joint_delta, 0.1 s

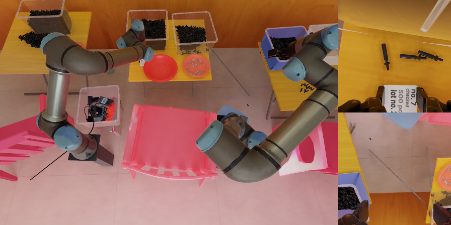R joints 44 -128 111 -95 -70 -41, 369 -534 417, 48 -1 -88, 1 100 0, 87. L joints 54 -50 83 -123 -90 132, 647 175 11, 1 0 -100, 22 -98 1, 46. Camera -237 -16 1120, 39 -1 -92, 2 -100 2

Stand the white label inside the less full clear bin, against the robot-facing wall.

R549519499486480561488 L506500493509500506493
